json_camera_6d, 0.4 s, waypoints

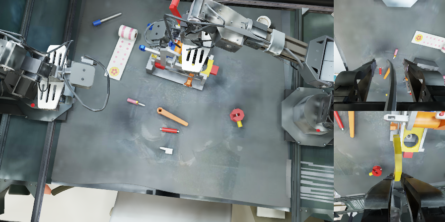R 92 -137 710, 13 23 96, 24 -95 20, 8. L -246 -57 689, 21 20 96, 9 -98 19, 48. Camera 919, 1 -19 -98
{"right": {"position": [0.092, -0.137, 0.710], "rotation": [-0.962, -0.207, 0.176, 0.240, -0.950, 0.198], "gripper": 0.008}, "left": {"position": [-0.246, -0.057, 0.689], "rotation": [-0.973, -0.044, 0.225, 0.088, -0.978, 0.189], "gripper": 0.048}}

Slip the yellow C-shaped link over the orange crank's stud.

{"right": {"position": [0.090, -0.165, 0.704], "rotation": [-0.950, -0.241, 0.198, 0.279, -0.941, 0.192], "gripper": 0.000}, "left": {"position": [-0.246, -0.058, 0.689], "rotation": [-0.973, -0.044, 0.228, 0.088, -0.978, 0.187], "gripper": 0.049}}
